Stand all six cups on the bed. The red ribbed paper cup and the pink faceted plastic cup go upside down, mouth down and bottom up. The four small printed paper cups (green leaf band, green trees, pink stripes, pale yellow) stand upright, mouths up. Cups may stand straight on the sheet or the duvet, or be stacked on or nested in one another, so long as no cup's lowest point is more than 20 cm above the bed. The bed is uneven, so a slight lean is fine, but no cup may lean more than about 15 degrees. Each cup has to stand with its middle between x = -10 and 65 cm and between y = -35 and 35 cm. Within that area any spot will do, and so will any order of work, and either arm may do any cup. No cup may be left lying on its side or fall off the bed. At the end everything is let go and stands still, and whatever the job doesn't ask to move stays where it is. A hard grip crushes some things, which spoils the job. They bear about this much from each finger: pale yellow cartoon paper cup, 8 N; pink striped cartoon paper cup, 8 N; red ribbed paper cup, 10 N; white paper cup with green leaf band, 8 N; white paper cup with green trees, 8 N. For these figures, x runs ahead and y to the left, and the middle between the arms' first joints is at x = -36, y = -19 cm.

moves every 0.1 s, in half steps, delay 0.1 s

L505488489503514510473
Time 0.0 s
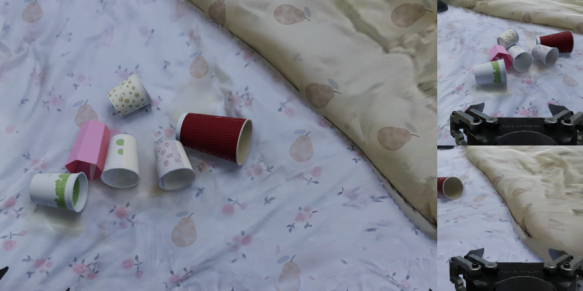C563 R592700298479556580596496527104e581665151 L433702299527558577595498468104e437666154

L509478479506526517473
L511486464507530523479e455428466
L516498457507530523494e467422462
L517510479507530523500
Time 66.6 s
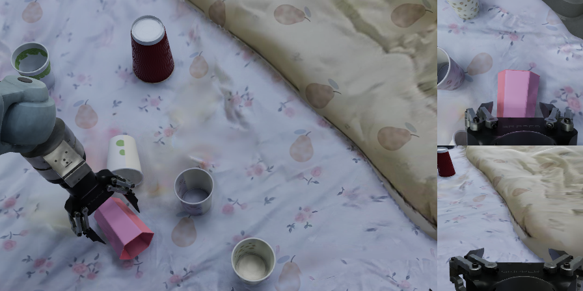C563 R592700298479556580596496527104e581665151 L459722323534590473429506430077e407587288

L496506515483504496500e505554522
L502504516
L501498506
L501498504
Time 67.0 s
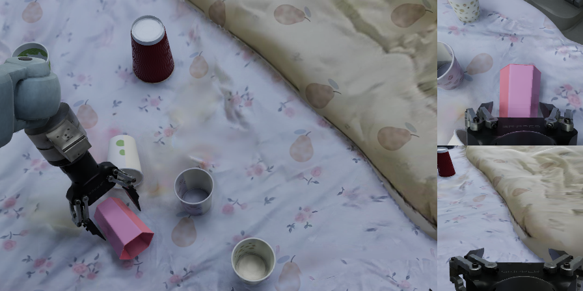C563 R592700298479556580596496527104e581665151 L459723324535586462427499431077e410595293

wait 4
L498496498502508502500
L495496495505516503500
L499494496504512501470e485508492
L502492502502504500470e476516487
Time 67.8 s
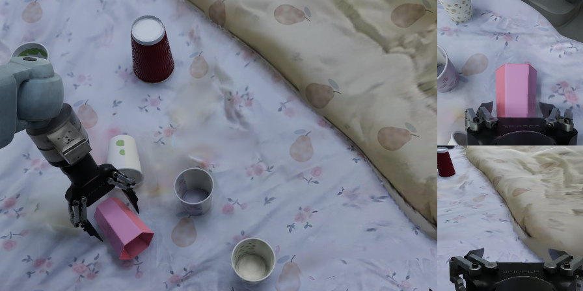C563 R592700298479556580596496527104e581665151 L458723324531587462423500436074e410595293

L502498500500500500478
L502502498500500500486
L500502500500500500486
L500502498500500500486
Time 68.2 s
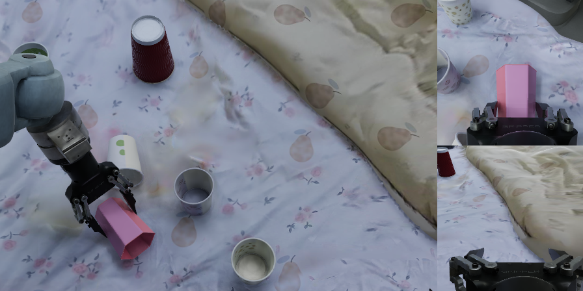C563 R592700298479556580596496527104e581665151 L458722324531587462423500436062e407595291

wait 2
L500474502507502505490
L499448508513504508490
L501426522526506513490e463446453
L500422532534508515490e458446445
L511420535536510513490
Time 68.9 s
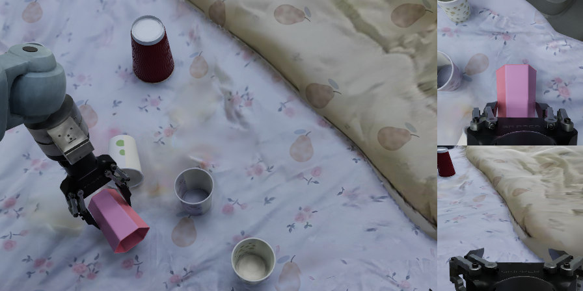C563 R592700298479556580596496527104e581665151 L456714326522594473421501438062e404589286

L510422541538510513490
L504428546536508515490
L503432548536508515490
L502438556537510517490e497472476
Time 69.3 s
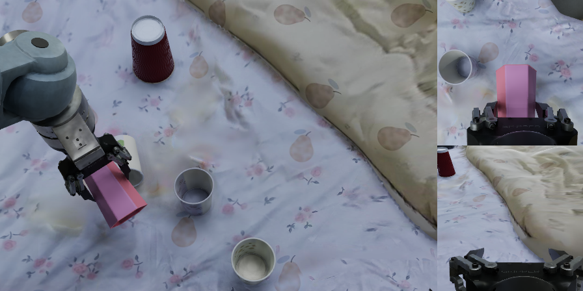C563 R592700298479556580596496527104e581665151 L456701335510599496417507444062e400579278

L503444562537510517490e498480484
L503454566536508515490
L502460570536508515490
L502474542521506509490
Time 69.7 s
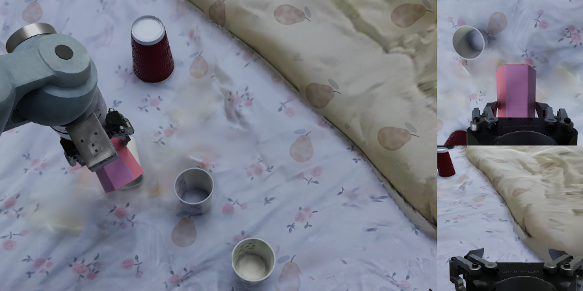C563 R592700298479556580596496527104e581665151 L456692348498598522413510451062e401575276

L500484542520506511490
L495484565530506516490
L502488542519506509490e507504509
L499502538519506509490e504514514
